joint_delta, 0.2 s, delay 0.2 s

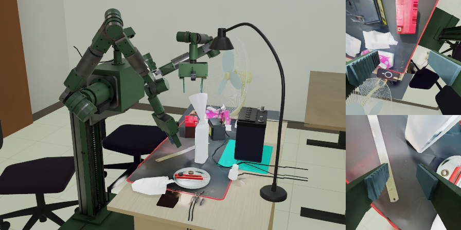R joints 51 87 -51 -119 99 21 54, 367 -171 86, 35 24 -91, 71 -70 8, 47. L joints -27 62 -13 -117 -124 101 -25, 317 239 216, 1 0 -100, -94 -34 -1, 86. Camera 905 -1674 802, -32 88 -34, 94 34 0

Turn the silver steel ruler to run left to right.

R456431581487583616376501
